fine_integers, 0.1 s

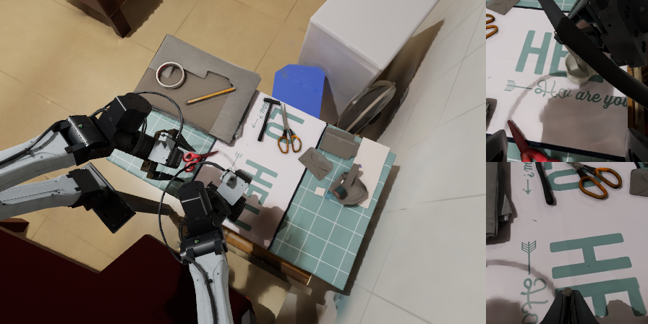R 300 53 91, 75 17 -64, 21 -98 -2, 6. L 237 175 140, 37 -69 -62, -88 -47 1, 78. Camera 236 -34 815, 16 16 -97, 71 -70 0
30040,5296,9121,-27402,-2696,-12720,586,23653,17526,13995,21276,-12738,10259,7842

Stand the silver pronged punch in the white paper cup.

30071,5813,7760,-27393,-2826,-12491,0,23637,17506,14008,21276,-12738,10259,7854
